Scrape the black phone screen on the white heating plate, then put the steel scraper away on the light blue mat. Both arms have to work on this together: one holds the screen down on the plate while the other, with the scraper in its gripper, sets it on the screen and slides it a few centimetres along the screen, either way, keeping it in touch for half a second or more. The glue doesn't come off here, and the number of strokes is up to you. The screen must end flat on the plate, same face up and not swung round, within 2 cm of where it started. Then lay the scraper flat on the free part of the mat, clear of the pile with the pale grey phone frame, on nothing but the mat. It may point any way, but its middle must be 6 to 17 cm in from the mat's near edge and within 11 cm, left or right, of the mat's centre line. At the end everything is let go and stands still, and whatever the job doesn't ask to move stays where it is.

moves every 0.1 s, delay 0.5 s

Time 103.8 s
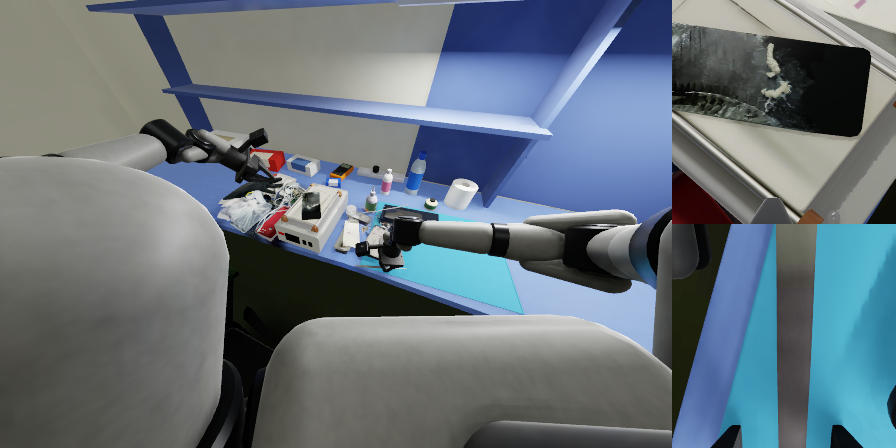C546 R540644337499600499507501600027e597556290 L450580374566571526528509404000e414530272

R501503502
R501503502
R501504502
R501503502
R501503502
R501503502
R501504502
R501503502501501500495
R501502502501501500495
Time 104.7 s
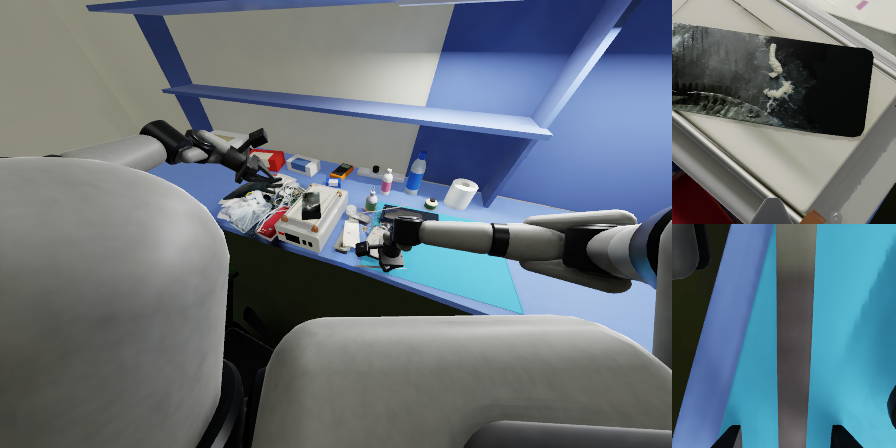C546 R540644337499600499507501600027e597556290 L450580375566571526528509404000e414530272

R501502501500500499493
R501502500500500499493
R500501500500500500493
R500501499499500500494
R500501499499500500495
R501501499499500500495
R501501499500500500495
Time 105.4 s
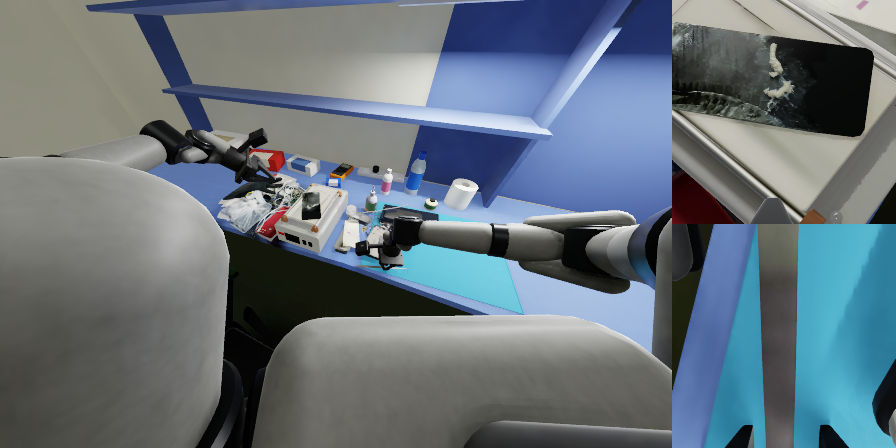C546 R540644338499600501507499600018e597556290 L450580375566571526528509404000e414530272

R501501500500500500495
R500501499499500500495
R500501499499500500495
R500494499500500500506 L506508508499501500500
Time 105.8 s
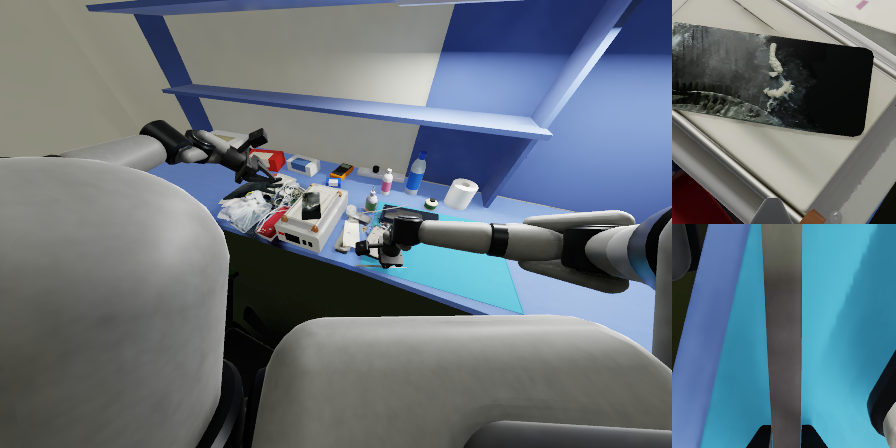C546 R540644338499600501507499600008e597556290 L450580375566571526528509404000e414530272

R501486500 L513515516498502499500
R501474499 L520520519498503499500
R500464501 L521521518498503499500
R500476501 L512512511
R498478506500502499500 L512511511499502500500
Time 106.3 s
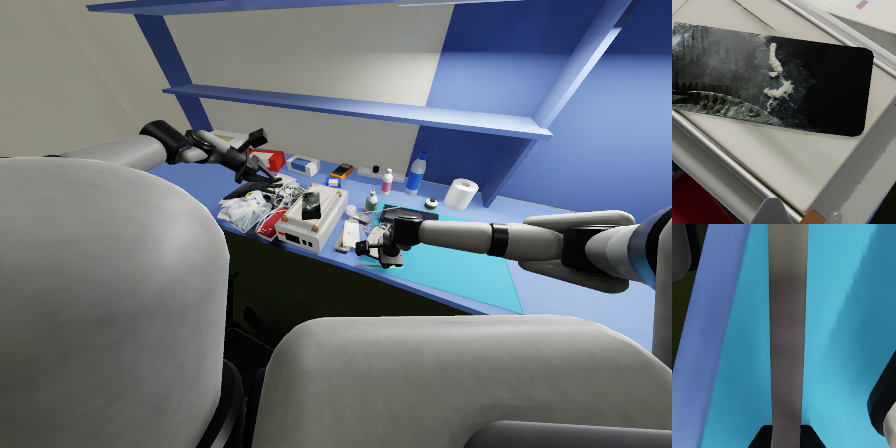C546 R540644338499600501507499600008e597556290 L450580375566571526528509404000e414531273

R495474510500503498500 L513515516
R487468517502503498500 L518518520499502500500
R484467523504503499500 L523517519499504499500
R490482512 L515510512
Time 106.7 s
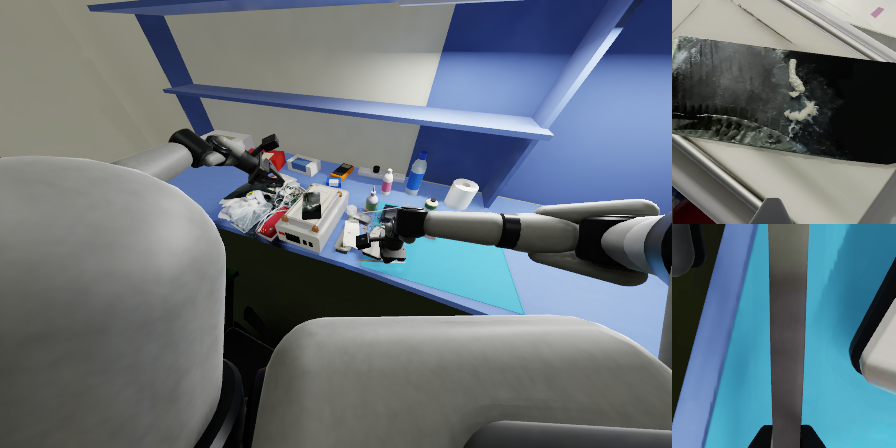C546 R540634339499600502507498600008e598551291 L456587382568570522525506403000e419538281

R493485512501503499500 L514510511499502500500
R491480518502504498500 L514513516499502501500
R490484513 L513509512
R487482517503502499500 L519509511500503499500
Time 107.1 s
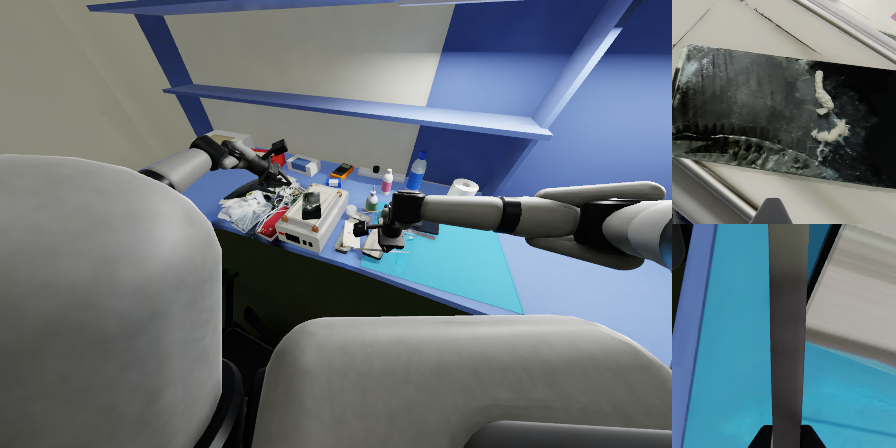C546 R537624343501600504510496599008e596546294 L459593389568571520524505403000e424543288

R487482520502504498500 L516512516500503500500
R480482525503504498500 L517519518498503500500
R475480528504503498500 L525520517498504499500
R474486527503503498500e464492516 L527522512499504499500
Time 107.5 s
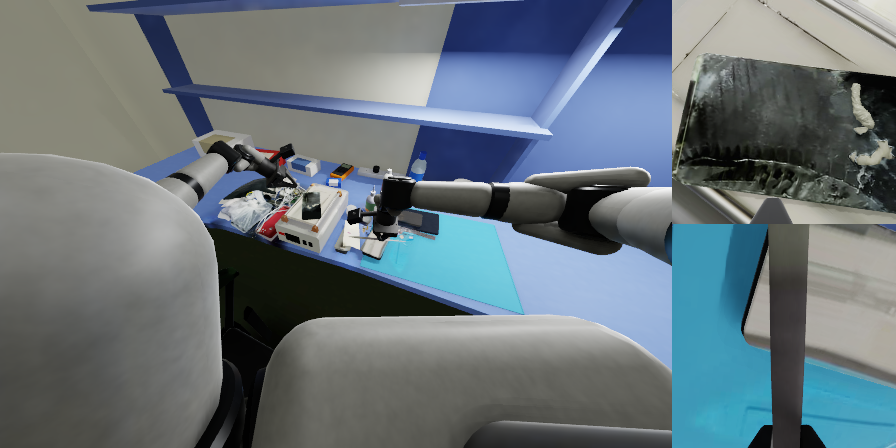C546 R533617349503600507513492599008e591543298 L463599394568571517522502403000e433547295

R473490526503504498500 L523531507499503499500e533540509
R471496527504503498500 L516534500498502499500
R472502523503502498500 L509524499
R481504514 L501509502
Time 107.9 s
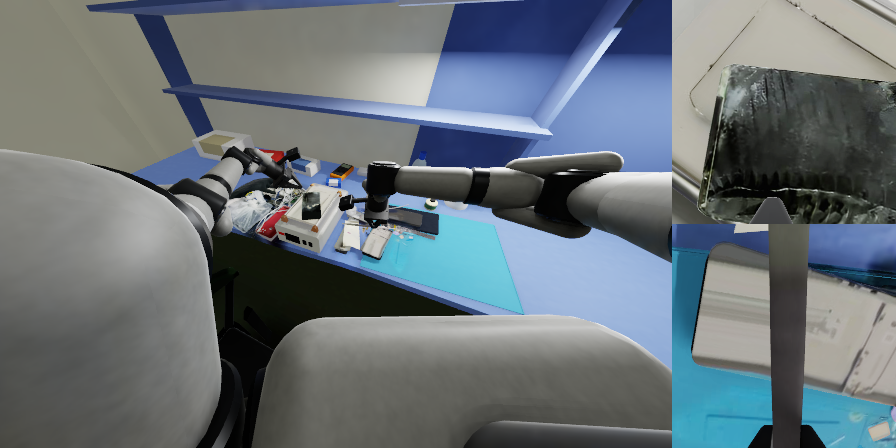C546 R529612356506599510518489598008e584541302 L465603400568571516521502402000e443548303

R484501511501501500500 L499503503
R485500513501501500500 L499504502
R485500514502501499500 L499505502
R485501509 L498506501
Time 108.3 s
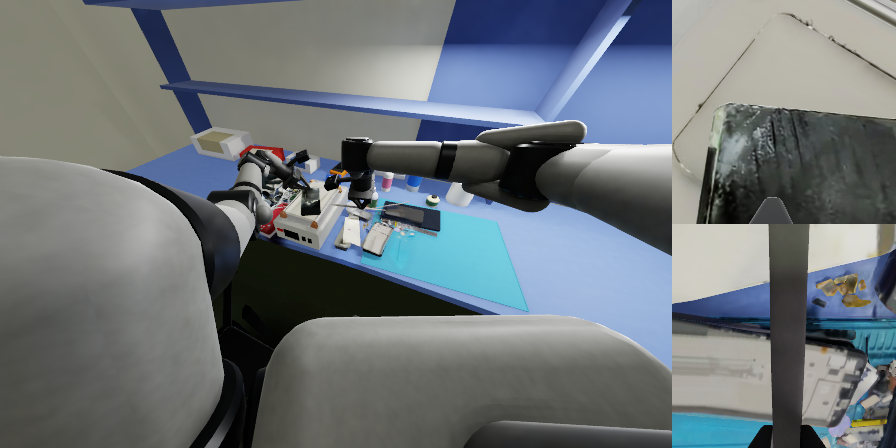C545 R516599368510598515523483596008e567531307 L471605402570570513518500402000e455553307

R489499505 L498506501
R492498502500501498500e482492498 L498507501
R492497500499501496500e477489497 L498508500
R490496500500500495500 L498509500
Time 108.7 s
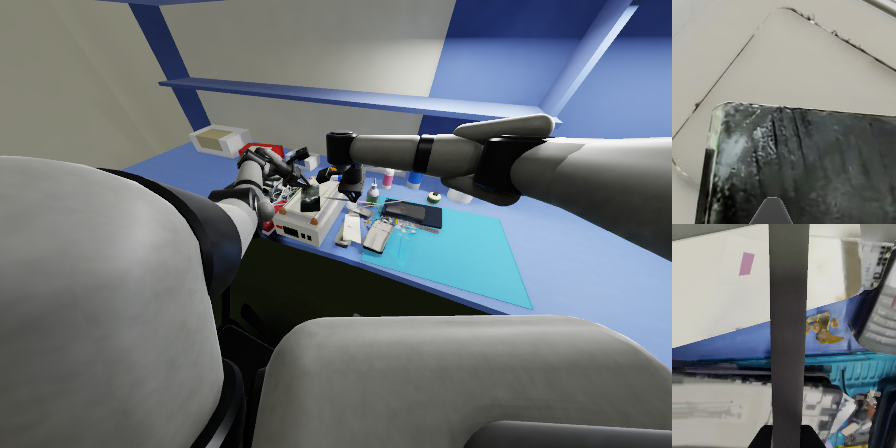C545 R515598374512598517526481595008e562531309 L476604403571570512517500401000e460553308

R488497498499500496500 L498509500
R494500499499500497500 L498508500
R496500499499500497500 L498508500
R496498500499501496500 L498508500
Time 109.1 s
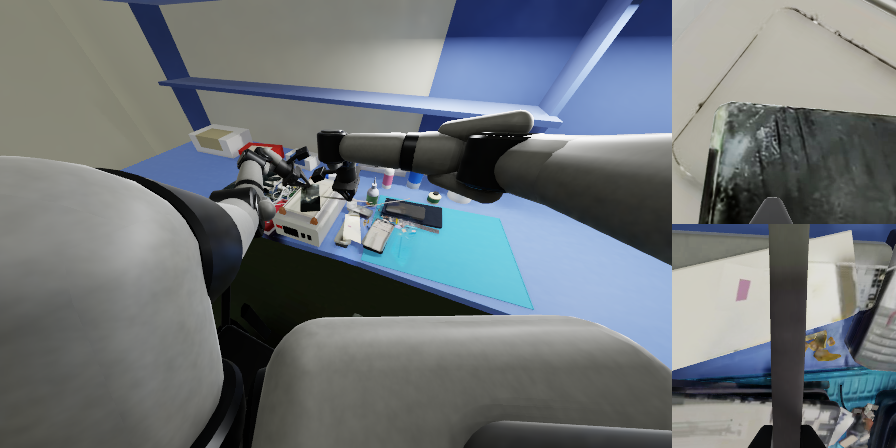C545 R512598376514598516527481594008e556530309 L475603403570570513517501401000e460553308

R494498500499500496500 L498508500
R493498499 L498508500
R496499499e494496498 L498508500
L497508500
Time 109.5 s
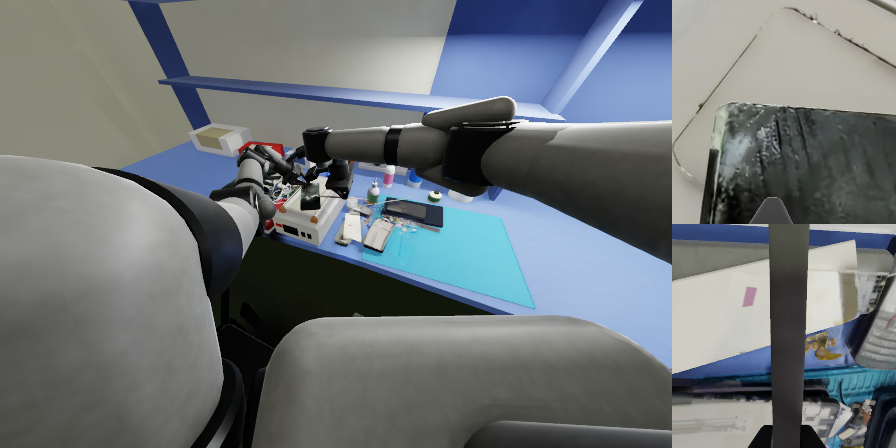C546 R507597376519597515527480594008e546528308 L474603404571570512515501401000e458554309

R501499502 L497508500
L497508500
L498508500
L497508500
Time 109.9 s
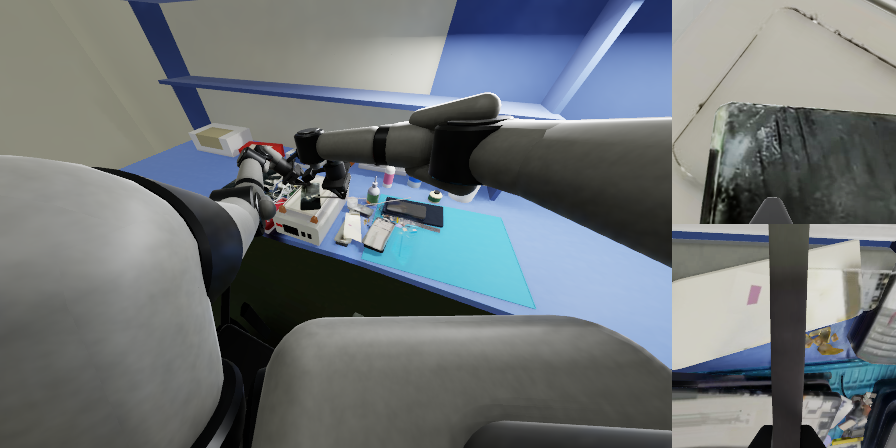C546 R505597375523596514526481595008e541527307 L474603404571570512515501401000e458554309

L497508499
L497508499
L498508499
L498508499
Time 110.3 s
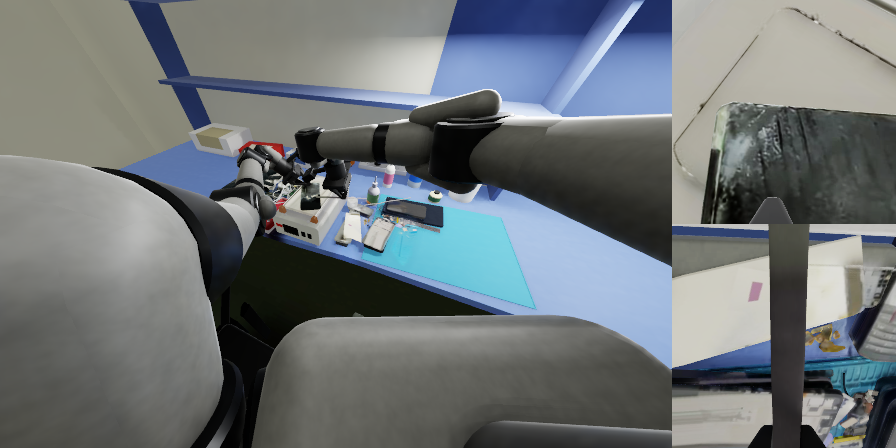C546 R506597375523596513526481594008e541526307 L474603404571570512515501401000e458554309

L498508500
L498507500
R501504500 L498508499
R501508499 L498508499
R500509499 L498508499
R500508499 L498508499
R500506499 L498508499
R500504500 L498507500
R501503498 L498507500
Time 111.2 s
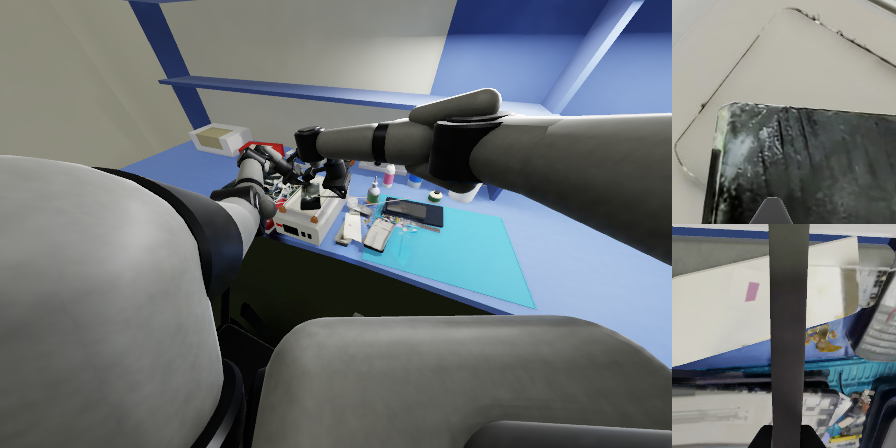C546 R505597376523596514526480594008e540526307 L474603404571570512516501401000e458554309

R501503496 L498508500
R502503493 L498507500
R502503490e505496499 L498508499
R502503489e505496499 L498508499
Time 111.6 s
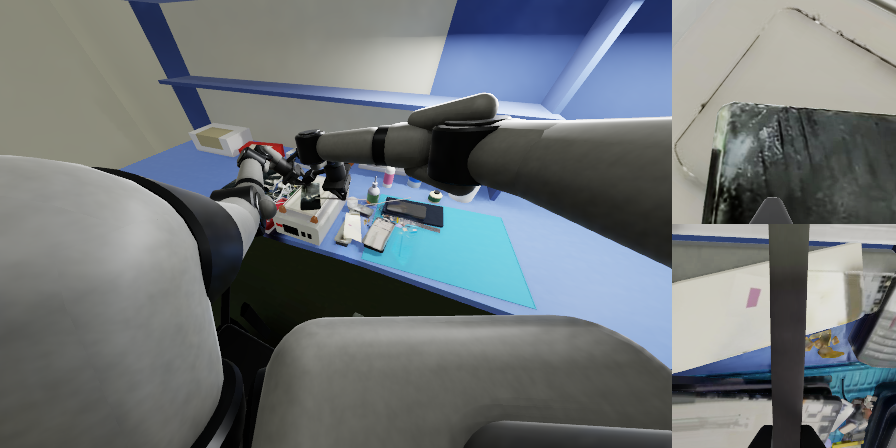C546 R505598375523596514526480595008e541527307 L474603404571570512516501401000e458554309

R503502489 L498508500
R502501488 L498508500
R503502489 L498508499
R503502494 L497508499
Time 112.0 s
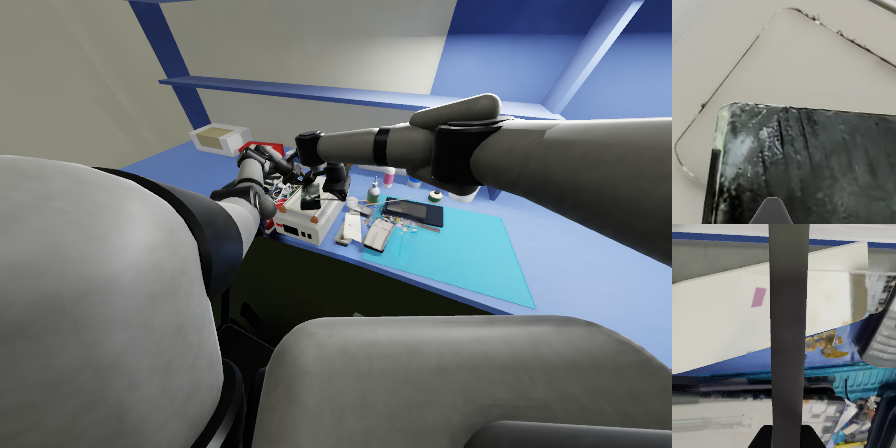C546 R505599374523596514526480595008e542527307 L474603404571570512516501401000e458554309

R503502494 L498508500
R502502493 L498507500
R501502492e502496499 L498508499
R502503494e500495498 L498508499
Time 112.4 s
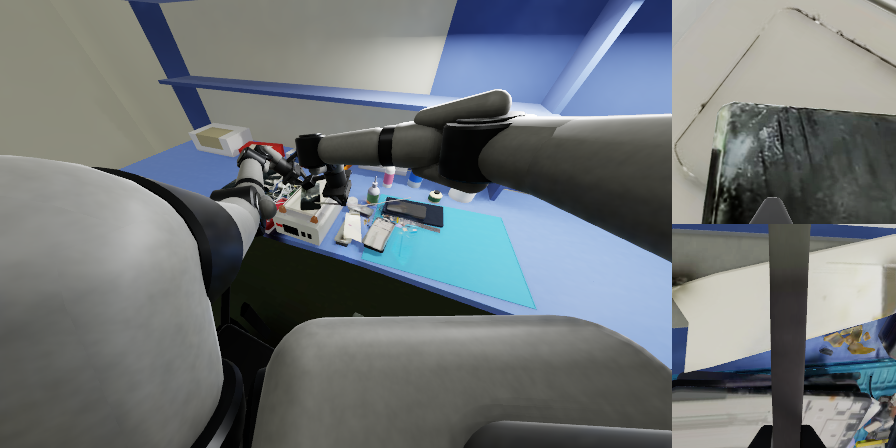C546 R506600369523596514525480595008e544526307 L474603404571570512516501401000e458554309

R502501496 L498508499
R501500496 L498508499
R502501495 L498508500
R501501495 L498507500
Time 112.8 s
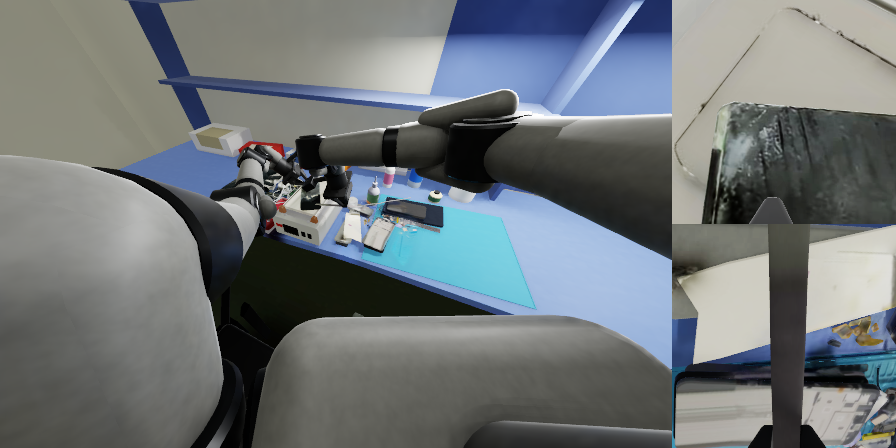C546 R506600367523596514526480595008e546526308 L474603404571570512516501401000e458554309

R501501497 L498508499
R502501498 L498508499
R502501498 L498508499
R501501499e499497499 L498508500
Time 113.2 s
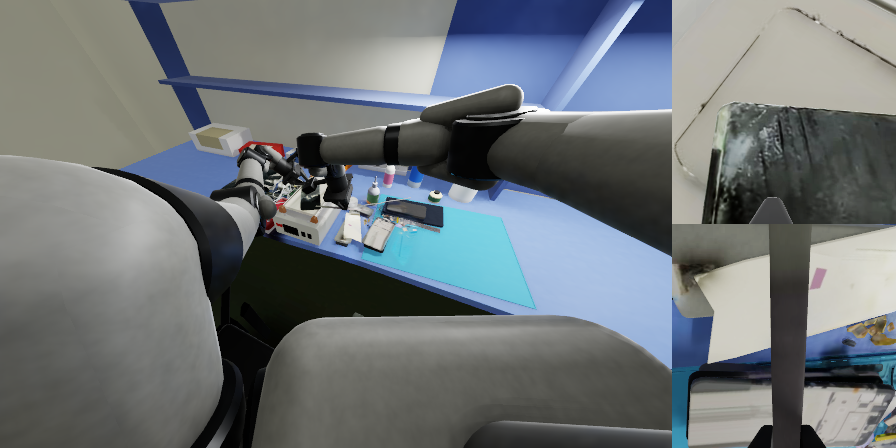C546 R506600365523596514526480595008e546525307 L474603404571570512516501401000e458554309

Re498497499 L498508500
L498508500
L498508499
L498507500
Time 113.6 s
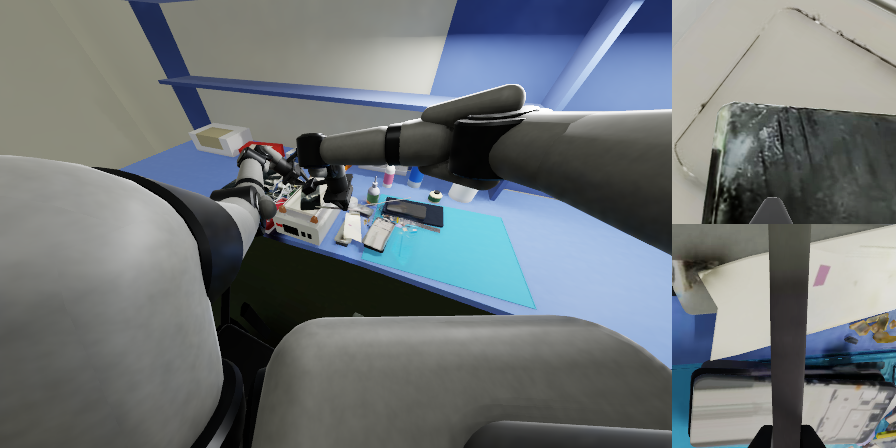C546 R507600365523596514525480595008e547525307 L474603404571570512516501401000e458554309

L498507500
L498507500
L498507499
L498508499
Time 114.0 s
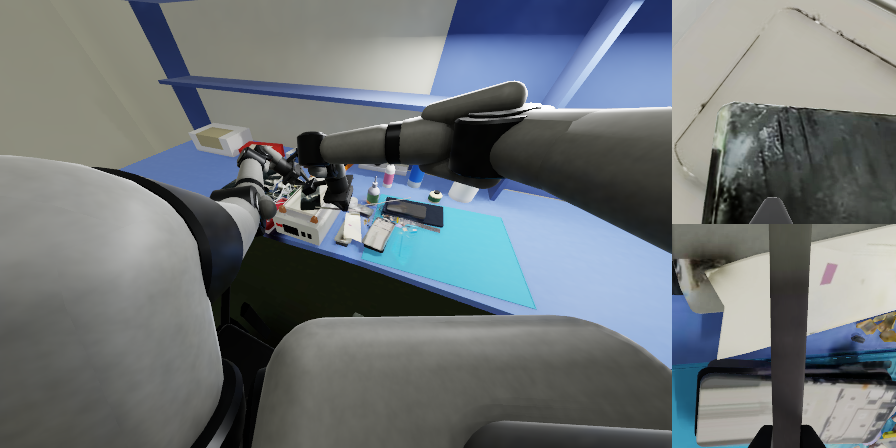C546 R507601364523596513526481595008e547524307 L474603404571570512516501401000e458554309

L498508499
L498507500
R504500499501500503500 L498507500
R508498499502499507500 L498507499
R523497497501500507500 L498508499
R537498495500502505500 L498507499
R528499497500502503500 L497507500
R526499495499504502500e522492494 L497501499
R527500489498505503500e525489494 L498496499
R521497493498504502500 L498496499
R526497495498505501500 L492484494
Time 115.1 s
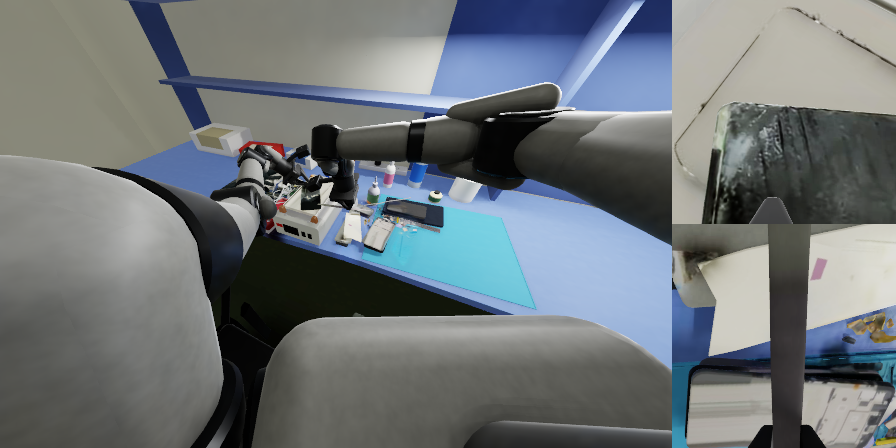C546 R511599364516597517526480594008e557525307 L474603404571570512515502401000e458554309

R527498489498505502500 L487472488
R523499491498505502500 L487472490e497443501
R527501492498506501500e517491491 L481465497503499502500
R529503487496507502500e519488489 L480469492
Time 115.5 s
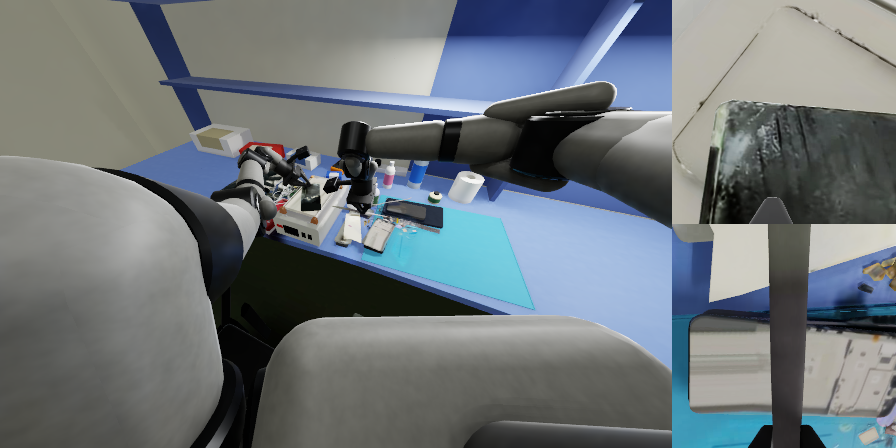C545 R524599361513598514531483593008e571523305 L476603404570570512516501401000e461551309

R524499493498506501500 L485481492
R525499495499506501500 L480480492
R524503489498505502500 L478477487
R521503492498504502500e511489490 L484481491
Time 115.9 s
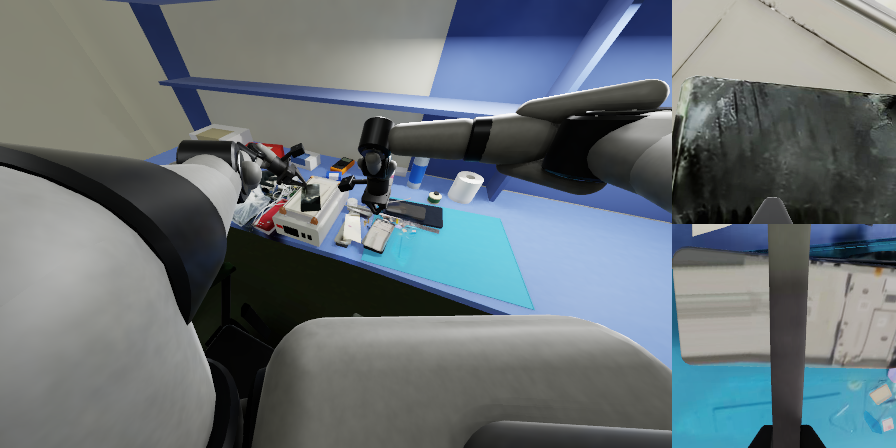C545 R533599358511599511537486592008e579522303 L472597399570570511517499401000e459533309

R525507492498506502500e511488489 L490486499
R527506491498507502500 L499493501
R522501496499505501500 L502496501
R523506492498505501500 L502496501
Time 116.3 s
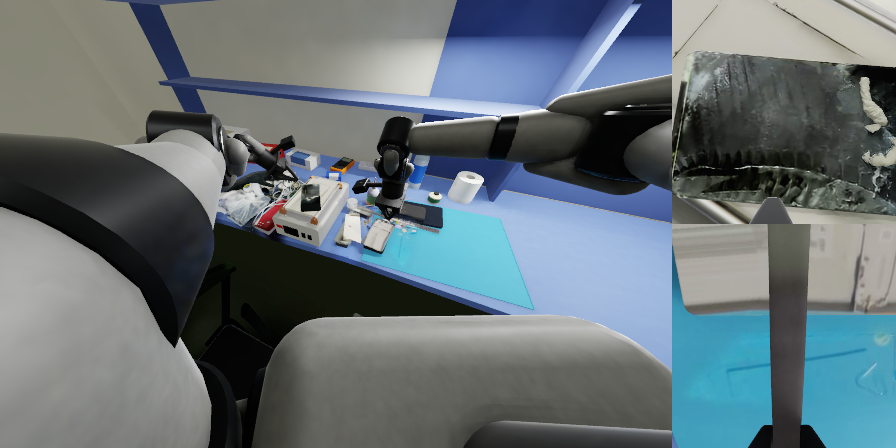C545 R543600354510599507545490589008e585519299 L466591395570571511517500401000e457525308

R524511488497505502500 L502497501
R520508490498504501500 L502496501
R522511489497505501500e509496491 L502496501
R522513488497506503500e510496490 L502496501
